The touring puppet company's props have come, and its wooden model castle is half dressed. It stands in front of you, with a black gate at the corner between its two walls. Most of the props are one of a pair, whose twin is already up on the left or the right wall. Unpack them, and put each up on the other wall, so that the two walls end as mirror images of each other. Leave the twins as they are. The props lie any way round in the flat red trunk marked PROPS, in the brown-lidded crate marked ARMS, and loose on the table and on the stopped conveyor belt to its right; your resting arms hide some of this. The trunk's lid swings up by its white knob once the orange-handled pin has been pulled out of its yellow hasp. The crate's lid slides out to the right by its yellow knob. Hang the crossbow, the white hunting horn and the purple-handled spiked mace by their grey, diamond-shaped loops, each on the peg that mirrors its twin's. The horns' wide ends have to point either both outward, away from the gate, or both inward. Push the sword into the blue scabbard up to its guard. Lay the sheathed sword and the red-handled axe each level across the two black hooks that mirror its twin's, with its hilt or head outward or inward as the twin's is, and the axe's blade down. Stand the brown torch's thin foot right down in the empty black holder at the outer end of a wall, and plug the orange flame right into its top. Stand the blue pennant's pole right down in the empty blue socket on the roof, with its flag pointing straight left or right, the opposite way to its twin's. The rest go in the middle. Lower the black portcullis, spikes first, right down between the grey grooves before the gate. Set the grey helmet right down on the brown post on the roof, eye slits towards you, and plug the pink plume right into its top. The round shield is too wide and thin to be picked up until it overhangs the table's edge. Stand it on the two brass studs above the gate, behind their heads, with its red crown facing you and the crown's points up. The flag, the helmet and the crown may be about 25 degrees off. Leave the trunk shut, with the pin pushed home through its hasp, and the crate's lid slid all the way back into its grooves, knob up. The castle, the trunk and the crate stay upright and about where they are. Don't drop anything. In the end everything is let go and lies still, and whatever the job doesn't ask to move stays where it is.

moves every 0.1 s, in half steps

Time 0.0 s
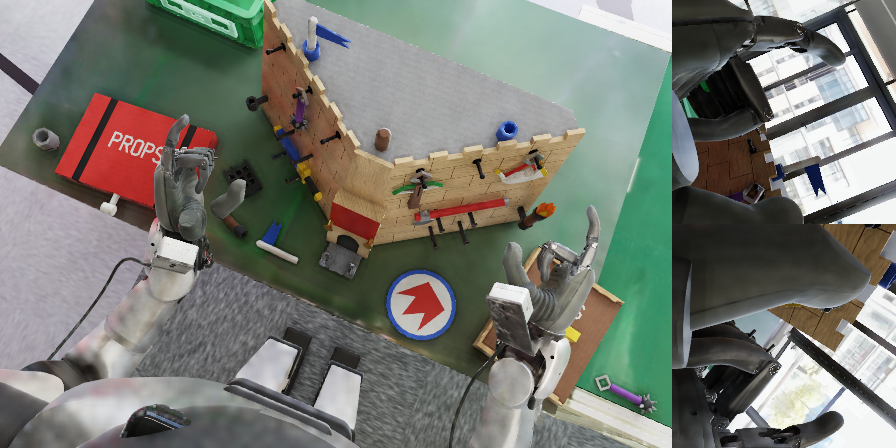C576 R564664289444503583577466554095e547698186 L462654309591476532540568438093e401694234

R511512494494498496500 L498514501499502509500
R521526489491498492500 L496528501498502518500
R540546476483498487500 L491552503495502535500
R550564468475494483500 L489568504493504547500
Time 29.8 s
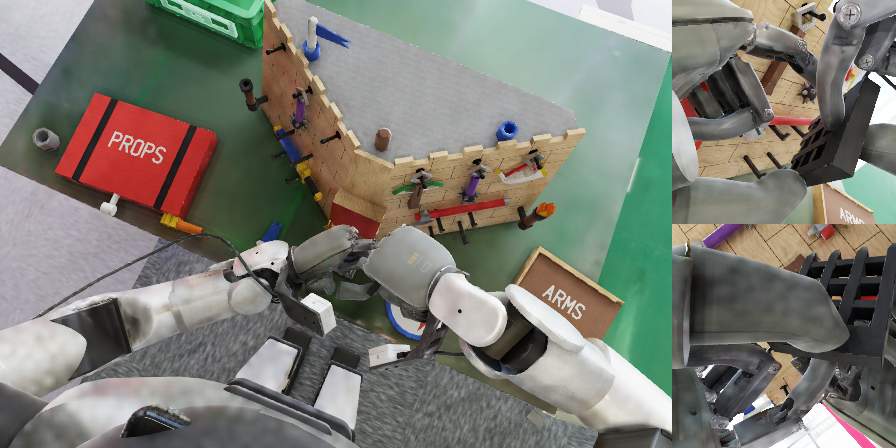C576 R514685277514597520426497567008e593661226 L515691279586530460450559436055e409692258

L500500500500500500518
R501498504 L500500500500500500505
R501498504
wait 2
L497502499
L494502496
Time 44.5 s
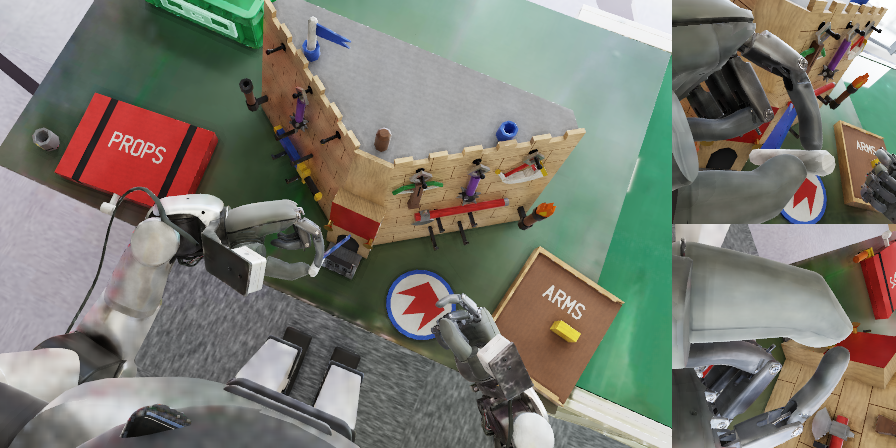C576 R535690266405472512501535594021e564691165 L491671280563538432422530445009e410694246

R428486524489488561500 L518420483480520458495e510496528
R428484524489488561500 L514430487483516463495e498496532
R432482523489488561500 L509460489490514478495
R432484523489488561500 L508472491493510485495
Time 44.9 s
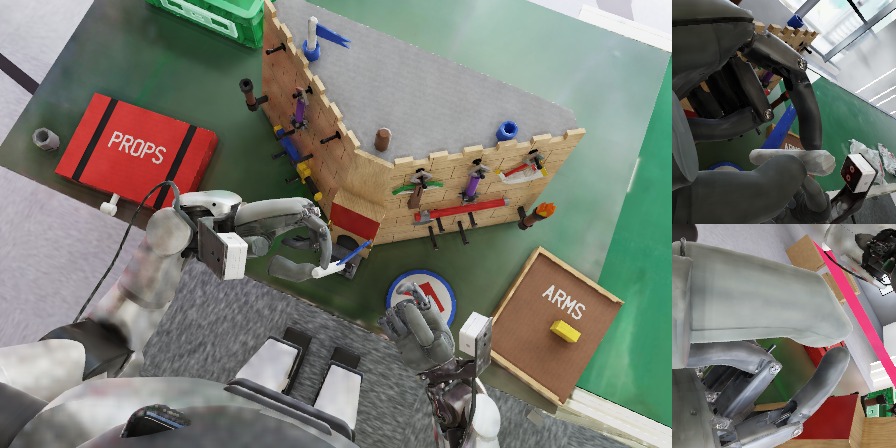C576 R523687270422438509480538590021e552696170 L493660278562517423425541449009e412694249

R432482523489488561500 L504484494496504493495
R432482523490488563500 L503494495e487500513
R441482518491490556500 Le480500515
R448484515491490549500
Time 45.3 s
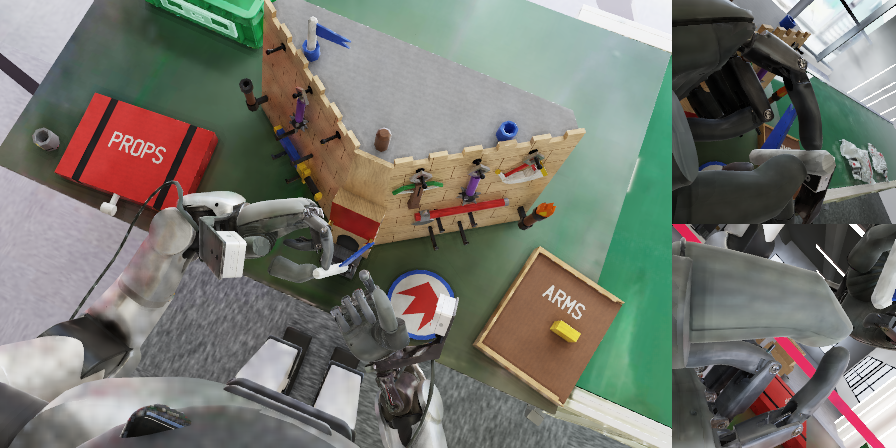C576 R509683275461409511455530585021e536697176 L494658277561513422425543449009e411694251

R460488512495492540500
R465488510496492533500
R475490508494494527500
R477490506496494525500e498500511 Le487498513
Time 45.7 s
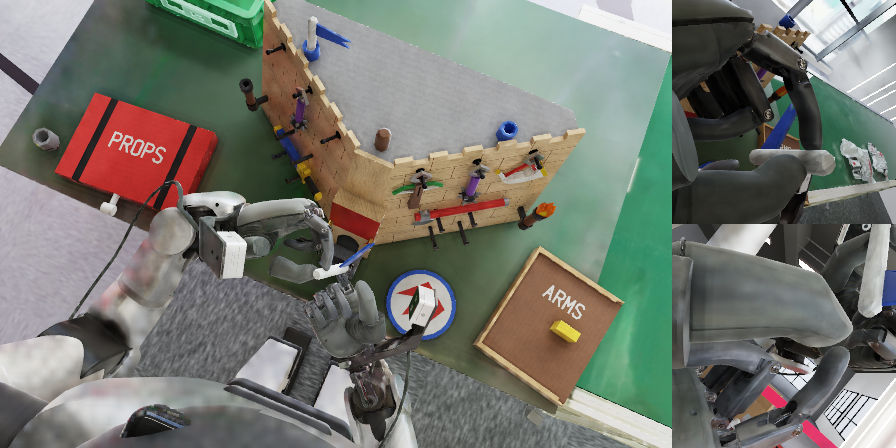C576 R504681277481403513447522582021e529696178 L494658277561514422425543449009e411694251

R482492504496496520500e508502512 Le486498513
R487492504499496515500
R494496502501496508500
R496496501
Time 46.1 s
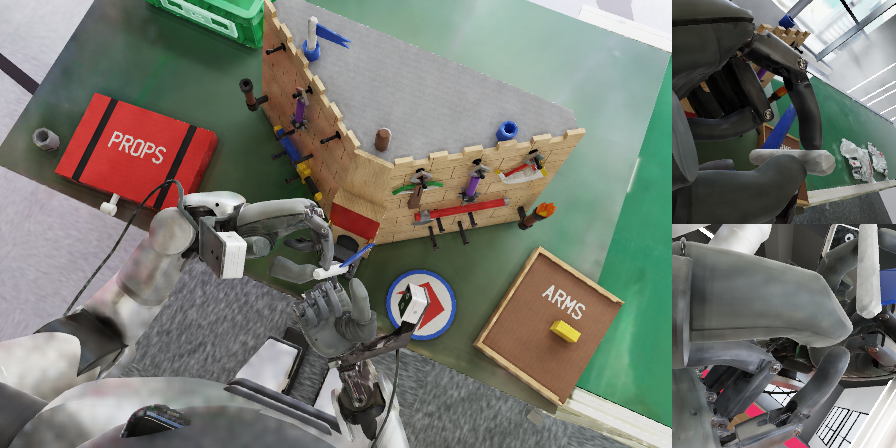C576 R502680278493401515442516580021e529696180 L494658277561514422425543449009e409693253

hold
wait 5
R501488502500502500500
R499476504501504502500
R500468506
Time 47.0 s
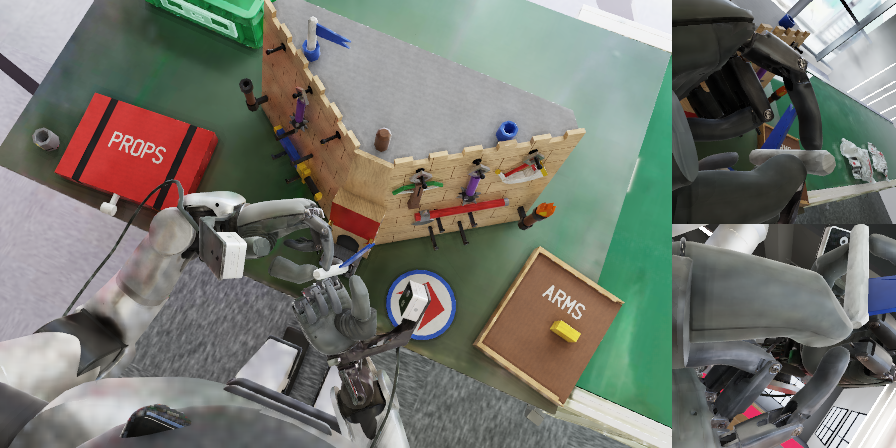C576 R502677279493401514443516581021e529696181 L494658277561514422425543449009e409693253

R500468506503502503500e514504510
R501474504e520504510
R501478502
R499486504500500500492
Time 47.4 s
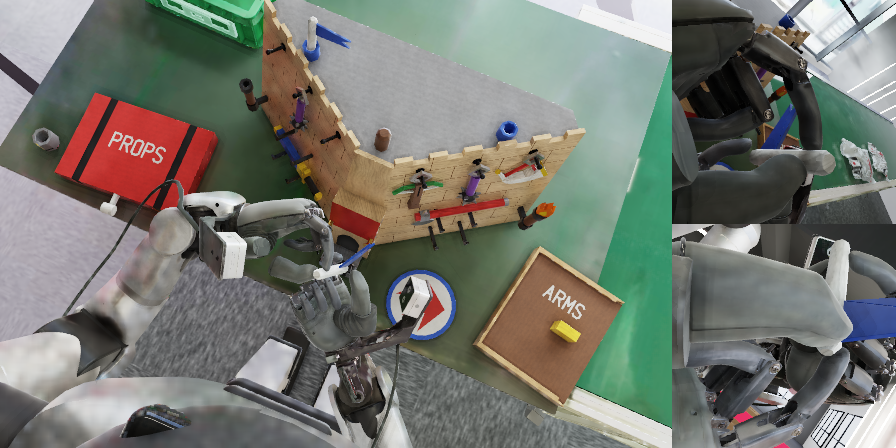C576 R502672280494401513443514581021e531697182 L494658277561514422425543449009e409693253

R496492506500500500492
R497494505500500500481e512502511
R499496503500500500485e513502508
R500498500500502500494
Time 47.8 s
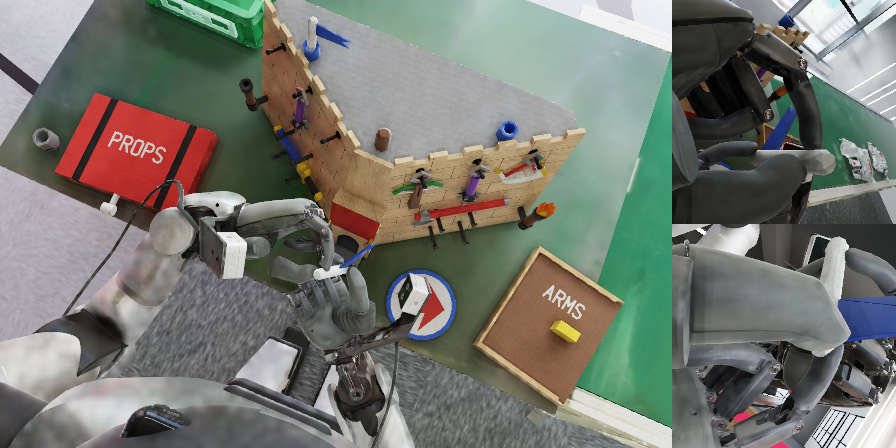C576 R501672280494401514443515581010e532697183 L494658277561514422425543449009e409693253

R500500500500502500494
R502500499500500500494
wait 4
L501500502500500500524
L501500502500500500524
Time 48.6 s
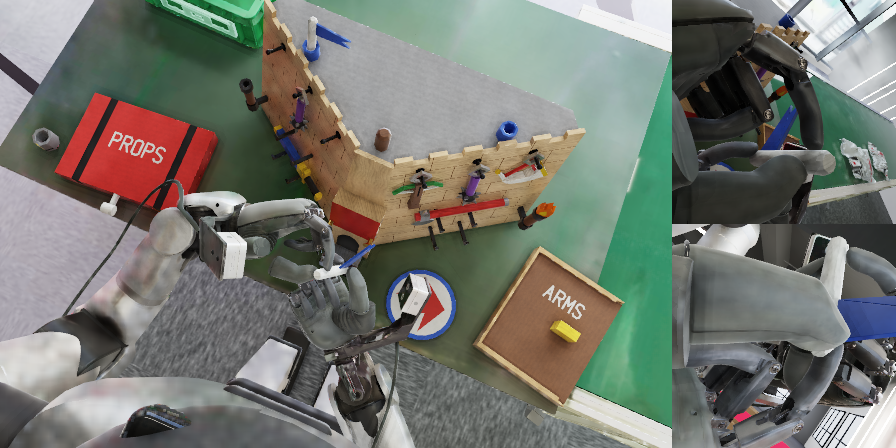C576 R501672280494401514443515581010e532697183 L494658277561514422425543449017e409693253

L500500500500500500513
hold
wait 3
L496502499
L492502501
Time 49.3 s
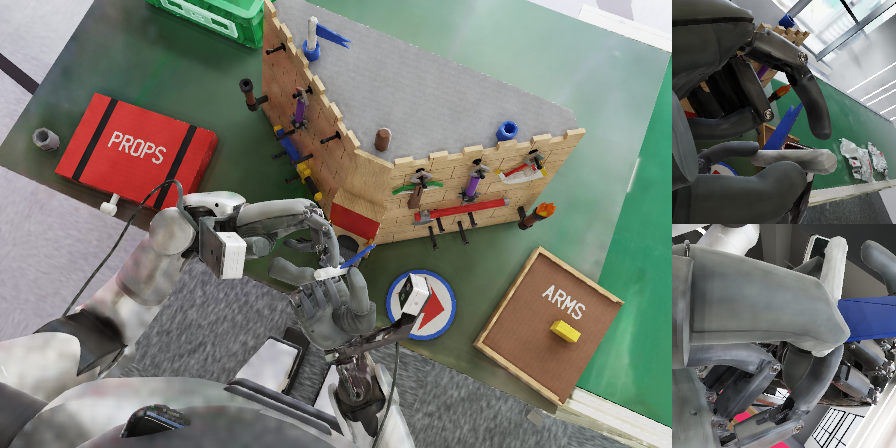C576 R501672280494401514443515581010e532697183 L494658277561514422425543449024e409693253

L487500511
L483498518
L478496529
L472496537
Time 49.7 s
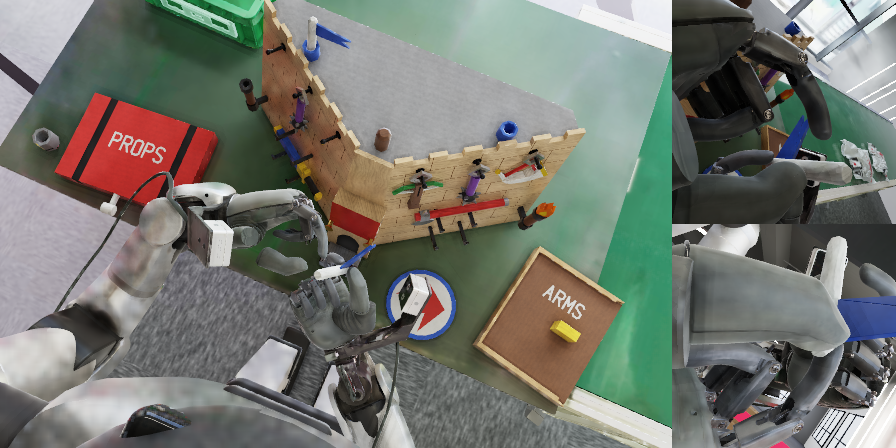C576 R501672280494401514443515581010e532697183 L490657281561513422425543449024e407693255

L477496531
L486496522
L495498510
L497500505
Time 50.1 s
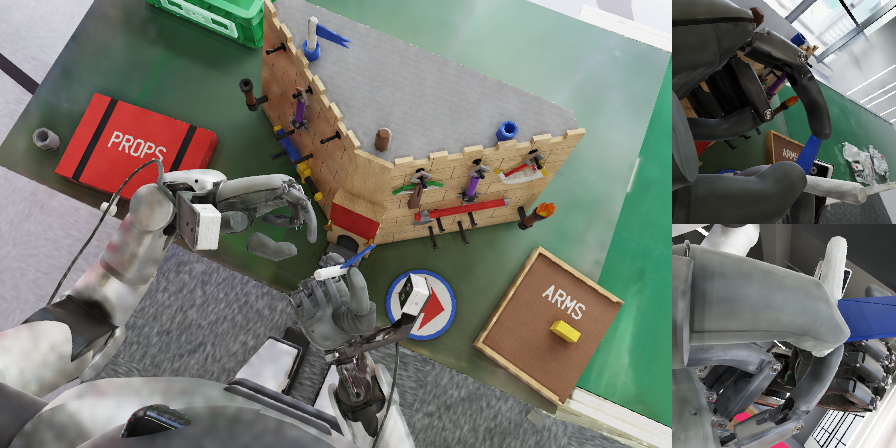C576 R501672280494401514443515581010e532697183 L487656285561513422425543449024e405692258

hold
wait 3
R506494506503502490494 L491516505504496507500
R514490510504504482494 L482528508509492514500
R528484520509508465494 L465550516513484525500
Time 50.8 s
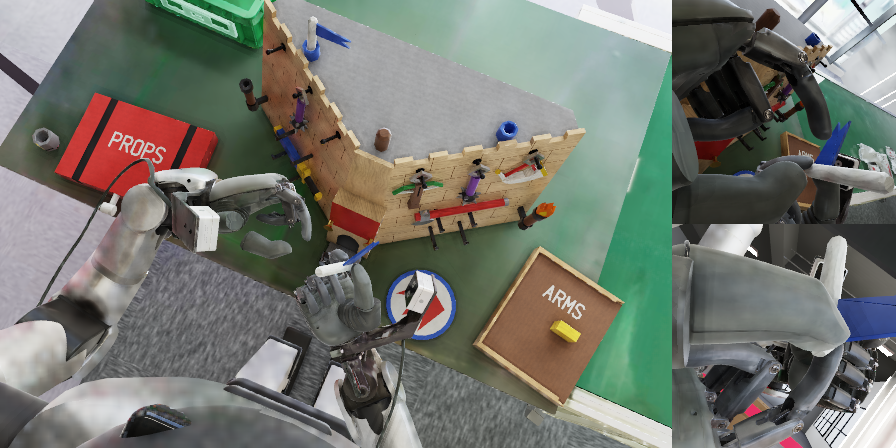C576 R502671281488402512446517582010e534697184 L485659286562519424425541449024e402692258

R536478526512510454494 L455568522518478534500
R549472532513512445494 L443584526520474542500
R552468535513512439494e582498538 L436588528522472547500
R553466537512514437494 L431590528523470549500
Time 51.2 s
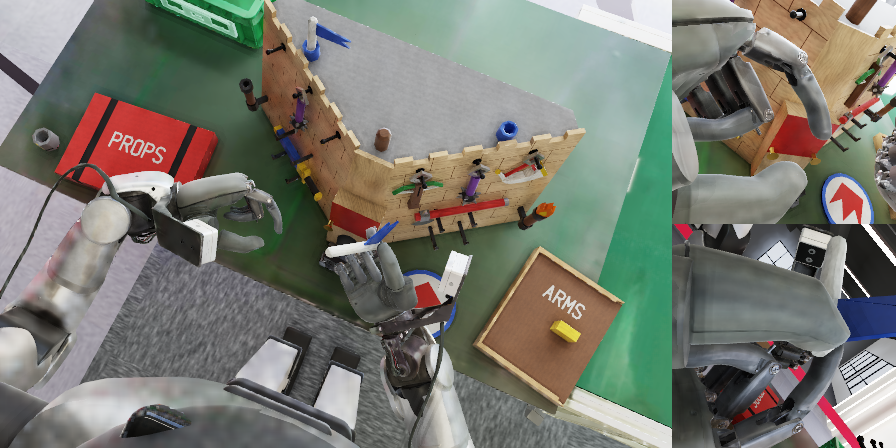C576 R512665288447416507465530589010e549697191 L473678293564553444425524438024e386690254

R553464537512514437494 L431590528523472549500
R553466537512514437494 L431590526520472548500
R555466538512516435494 L431588526522472547500
R554464541510516435494 L430588524521472550500
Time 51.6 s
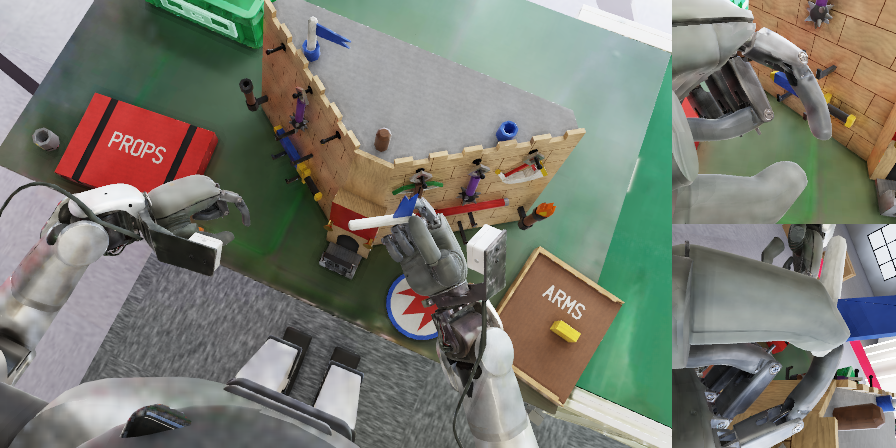C576 R523659296415448510490534594010e565693199 L458697299548582468434510426024e374687248

R555462543509516438494 L429586522521472550500
R553464545508514436494 L429586522520474548505e464482474
R554466547508514436494 L430588517519474549505e473486475
R553466550508514436494 L430588517519474551500
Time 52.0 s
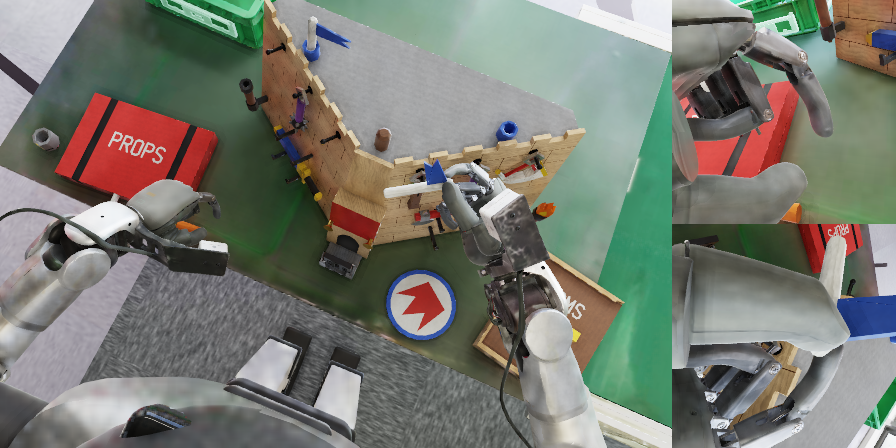C576 R534652306402491518515527595010e580684208 L442715305519598491449502414026e369684243

R551468550505514435494 L434586516521474550500
R553470552503514435494 L445576512519476542500
R554472553502514436494 L460566505514480535500e536520463
R553474552500514437494 L477546499508486525500e542522462
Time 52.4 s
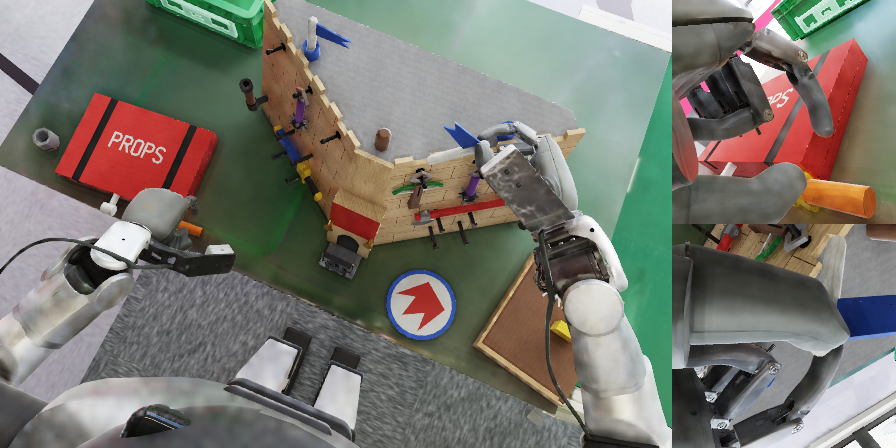C576 R544647316411536527534514593010e590670218 L431729309488599506464501407026e371686238

R553476552499514435494e544412544 L490532495503490514500
R551482546495514436494e538414538 L494516500503496508500
R550486542494514439494 L503506497e521508482
R540492531496512451494 L504500499e523508480
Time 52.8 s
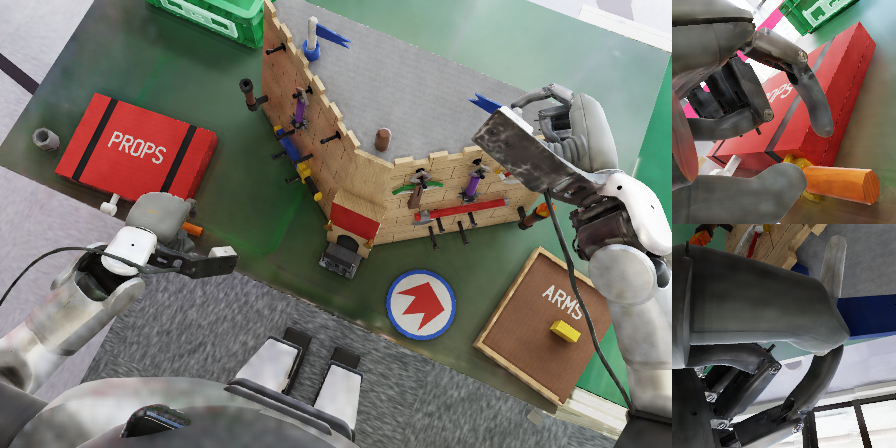C576 R553645325437571532545499589010e597654226 L429732309483598507466501406027e375688234

R531496523495510461494 L503502497
R527500518495508466494
R528496514497508467494
R520496510498506475494
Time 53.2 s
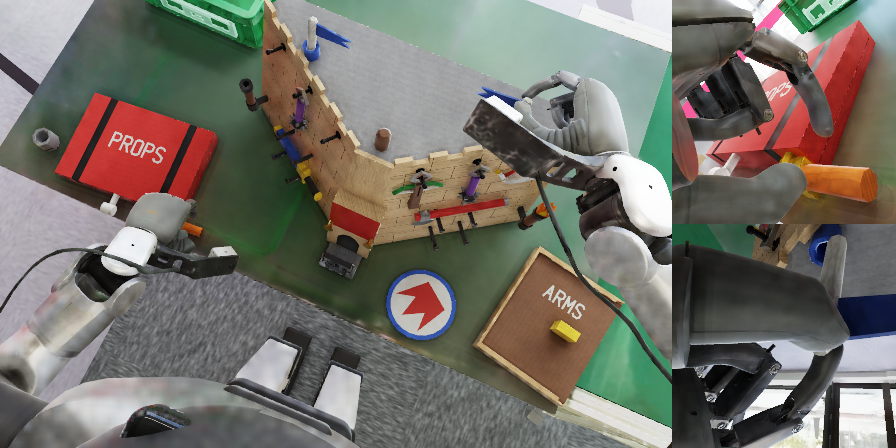C576 R557646328456584532547491588010e602634228 L430732309483598507467501406027e376688233

R518496509497506480494
R512496504499504490494
R505496503 Le508502491
R504500501 Le508502491
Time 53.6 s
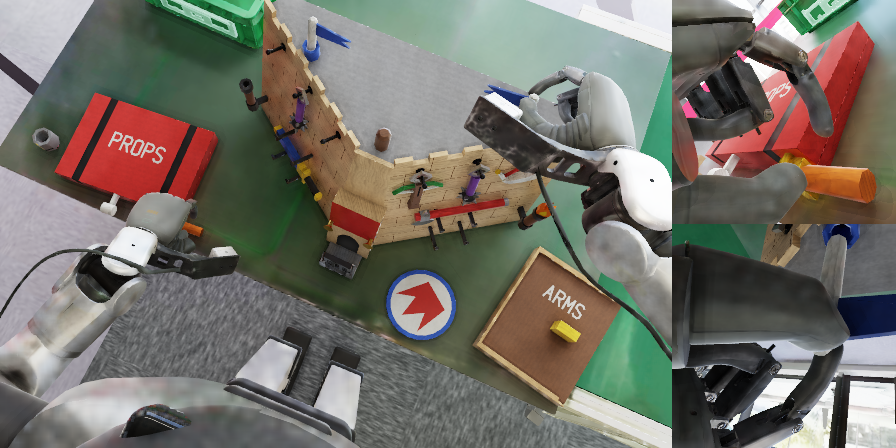C576 R559646329462587532548489587010e602627229 L430732309483598507466501406027e377688233

R504500501
R504500501
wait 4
R503504501
R501508502502502499494
R499512503
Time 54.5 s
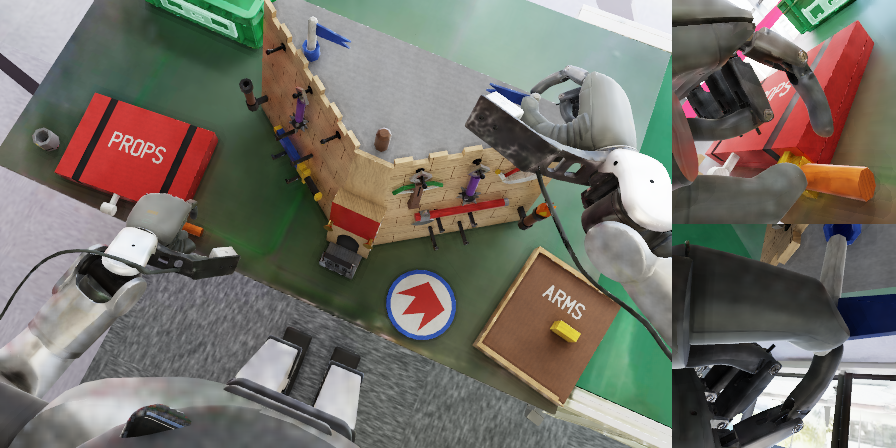C576 R559646329463587533549488586010e602628229 L430732309483598506467500406027e378689232

R498512501
R496510501
R497512499
R497514499
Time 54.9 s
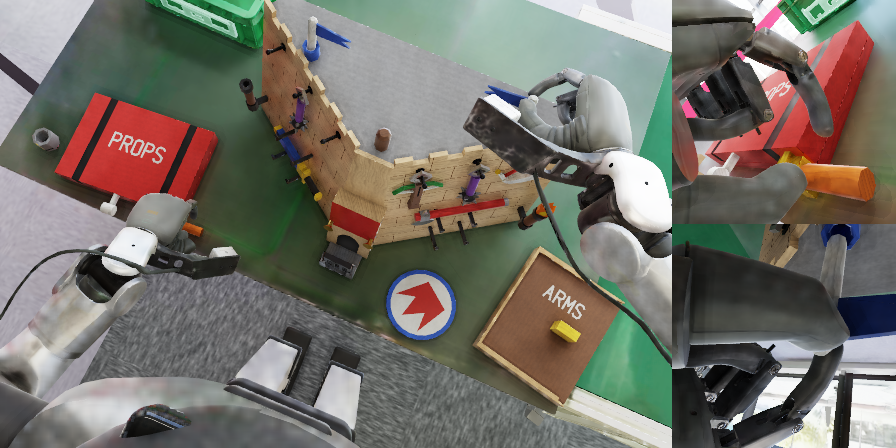C576 R559648330463587533549488586010e602629229 L430732309483598506467500406027e378689232

R497512499
R497512499
R497516499497502499494
R497520499496502499494
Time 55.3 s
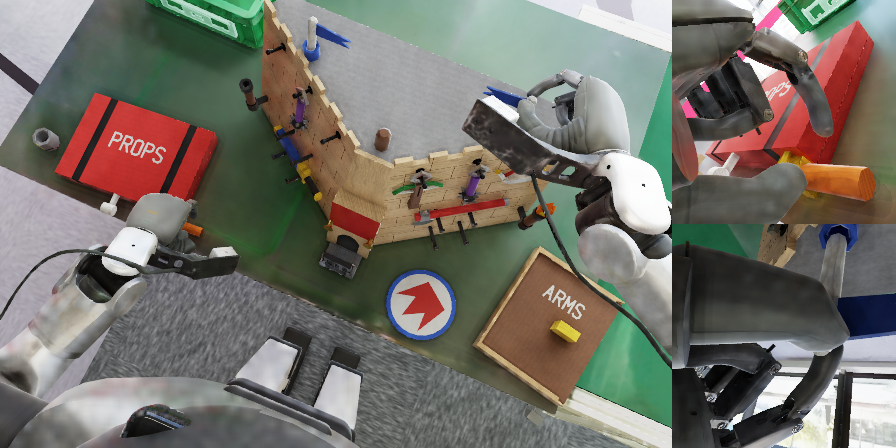C576 R559648330463587534549487586010e602629229 L430732309483598506467500406027e378689232

R497522497492502501494
R497524492492502501494
R496518495
R497520497501502502494
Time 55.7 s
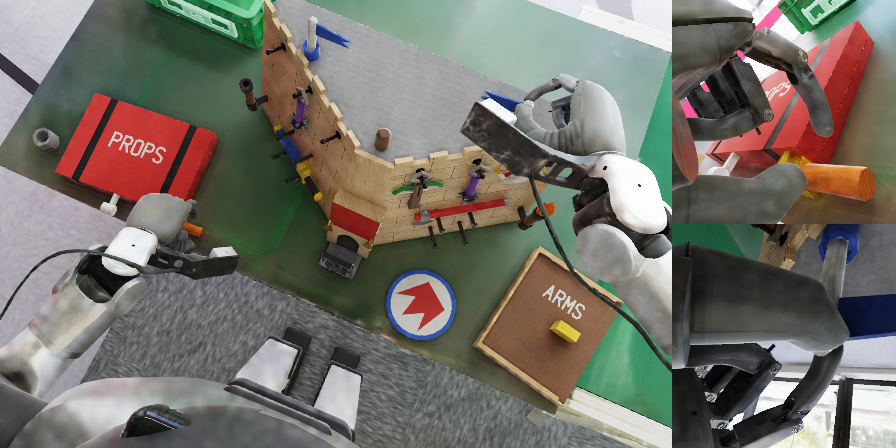C576 R559651329462587532549490586010e602630229 L430732309483598506467500406027e378689232

R496518501505502503494
R496514501
R496514499499500498494
R495514497
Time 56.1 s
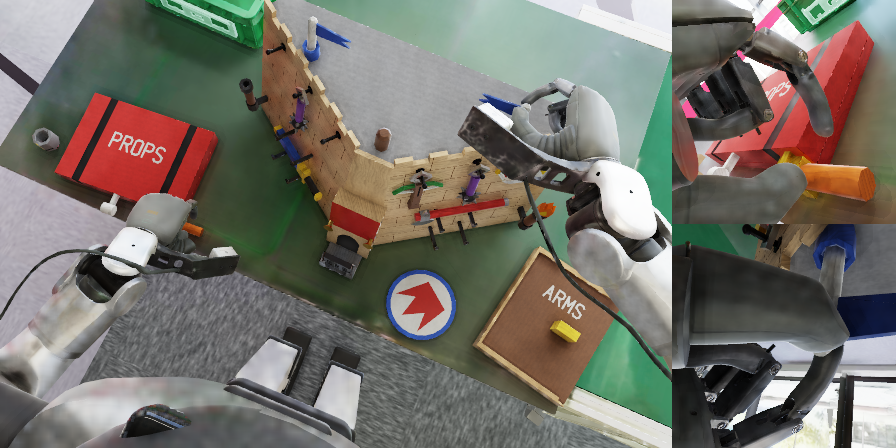C576 R559653330462586534550488586010e602632229 L430732309483598506467500406027e378689232

R497510497
R497510497
R497510497
R497510497
R497510497
R497510497
R497510497
R497510497
R497510497498500501521 L497510499
R497510497498500501521 L495522497499498498500
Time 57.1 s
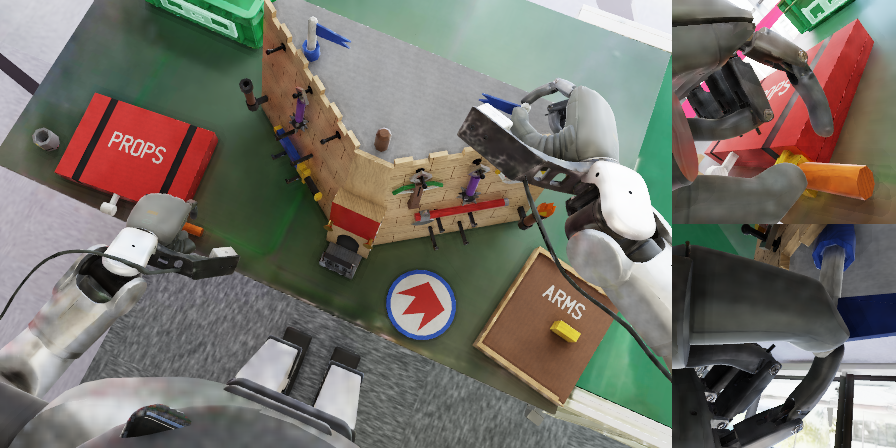C576 R559654330462586534550488586016e602633229 L429733309484598507467501406027e378689232

R496508493497498499512 L495530497
R495502491 L495534497
R504486488 L496528499
R512470485 L499522498
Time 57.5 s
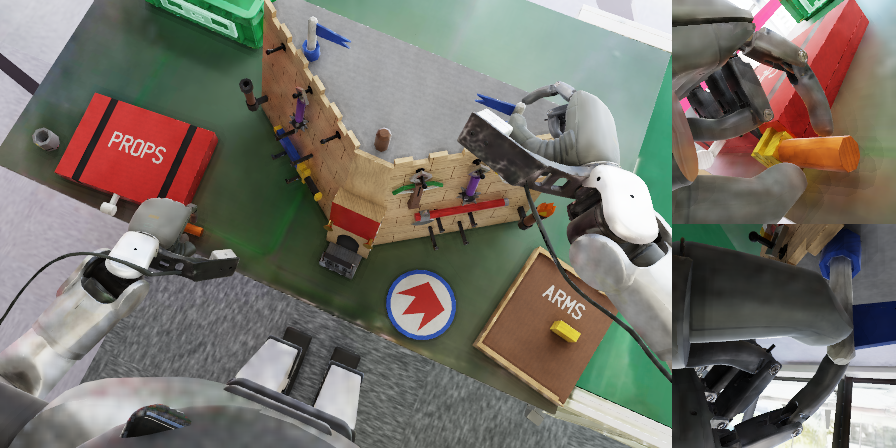C576 R559653328462586533549489586022e603632228 L428739309484599506468500405027e378689232

R514466487 L503512501498500501495
R513470487 L504506505500500500495
R520492483499502498500 L504502505500500500495
R526512476499502496500 L504500501500500500495
